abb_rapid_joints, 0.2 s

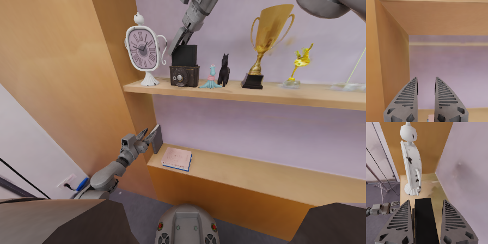R joints 57 -8 -85 -40 47 -64 69, 520 68 877, 42 54 -73, 87 -46 16, 98. L joints 104 20 -10 -124 -22 2 -12, 417 247 443, 97 -25 -3, -25 -97 0, 54. Base. Camera -107 24 860, 84 2 -55, 2 -100 -1
T_ROB_R: MoveAbsJ [57.1,-7.9,-85.2,-40.1,46.6,-64.4,69.4], vmax, fine, tool0;
T_ROB_R: g_MoveTo 97.8;
T_ROB_L: MoveAbsJ [104.1,19.8,-10.1,-123.7,-21.9,2.4,-11.7], vmax, fine, tool0;
T_ROB_L: g_MoveTo 54.3;
Set_base [0.0,0.0,0.0];

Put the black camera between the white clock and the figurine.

T_ROB_R: MoveAbsJ [57.1,-7.8,-84.5,-40.2,46.2,-64.5,69.4], vmax, fine, tool0;
T_ROB_R: g_MoveTo 100.2;
T_ROB_L: g_MoveTo 56.2;
Set_base [0.0,0.1,0.0];
